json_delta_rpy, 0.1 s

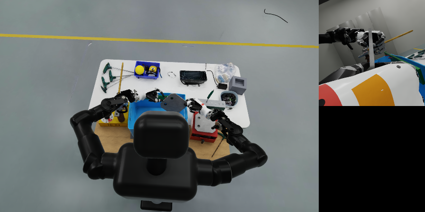R 443 -140 272, 14 96 24, 92 -4 -39, 6, tips -40 134 182, -45 166 202, -47 126 145, -65 132 133, -87 137 128. L 456 -10 296, -19 -98 -6, 96 -17 -23, 28, tips 36 105 197, 39 169 208, 41 119 149, 61 124 139, 84 127 136. Camera -169 -10 1284, 50 2 -87, 6 -100 2

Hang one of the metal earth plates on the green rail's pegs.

{"right": {"grip": 0.00}, "left": {"position": {"x": -0.8, "y": -3.2, "z": 0.0}, "grip": 0.25}}
